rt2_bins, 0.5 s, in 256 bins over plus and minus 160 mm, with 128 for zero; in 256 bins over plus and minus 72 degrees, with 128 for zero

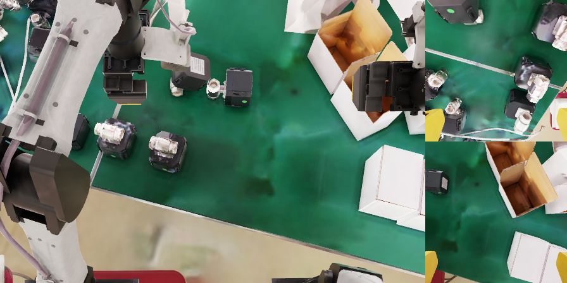R 279 -276 329, 50 -1 -87, 1 -100 2, 94. L 374 124 220, 10 3 -99, -99 -2 -10, 91. Camera -11 4 864, 36 -2 -93, -1 -100 2

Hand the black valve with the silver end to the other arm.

0 128 128 128 128 128 128 0 184 130 67 58 136 127 6
